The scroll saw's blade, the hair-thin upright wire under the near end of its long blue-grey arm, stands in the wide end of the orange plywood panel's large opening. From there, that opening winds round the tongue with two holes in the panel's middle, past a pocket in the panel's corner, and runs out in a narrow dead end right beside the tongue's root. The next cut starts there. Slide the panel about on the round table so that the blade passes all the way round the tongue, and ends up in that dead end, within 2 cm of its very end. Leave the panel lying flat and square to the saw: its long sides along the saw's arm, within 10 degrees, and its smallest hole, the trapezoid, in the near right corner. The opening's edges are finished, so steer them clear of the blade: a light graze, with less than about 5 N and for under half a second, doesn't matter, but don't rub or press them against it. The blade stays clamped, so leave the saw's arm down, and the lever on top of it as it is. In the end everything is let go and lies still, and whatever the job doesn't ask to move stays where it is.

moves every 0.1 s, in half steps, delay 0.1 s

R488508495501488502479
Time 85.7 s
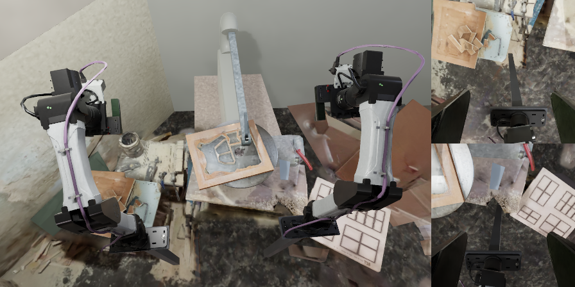C561 R589673371496587550600500508088 L414673358499587549600498505087

R475516492503476503479
R456528485504462505487
R441526479511450507500
R425526476515442508500
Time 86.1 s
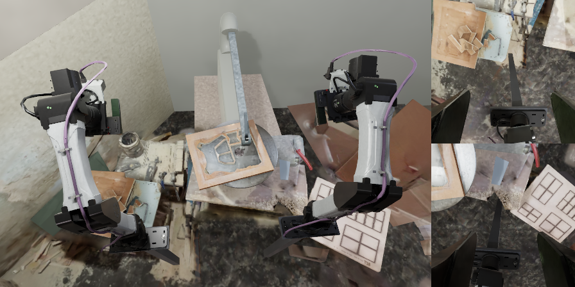C561 R586679369490589545599502516067 L414673358499587549600498505087

R421530477516440510500
R421536483516438510500
R422544485516438510500
R423546486516438510500
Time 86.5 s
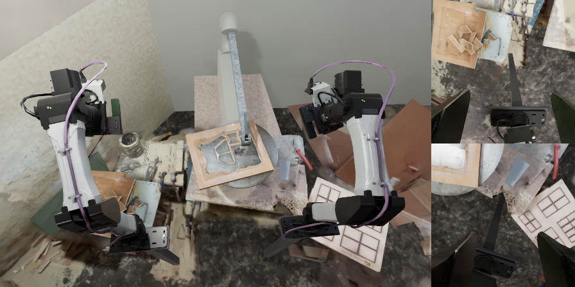C561 R576687364475587542590506543066 L414673358499587549600498505087

R425544485516438510500
R426544486517438511500
R427546485517438511500
R429548484517438514500
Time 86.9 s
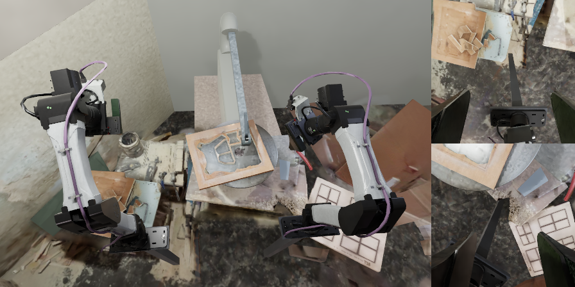C561 R566698360461585534574508567066 L414673358499587549600498505087

R429548484517438514500
R430550485517438514500
R429550484517438514500
R430552485516438516500
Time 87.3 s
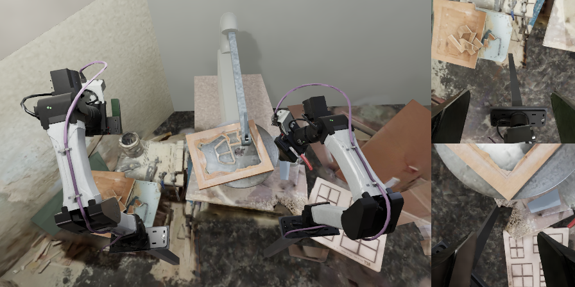C561 R557709357449583523552509585066 L414673358499587549600498505087

R432554487514438517500
R434560487513438515500
R436568486510438515500
R442568486510440515500
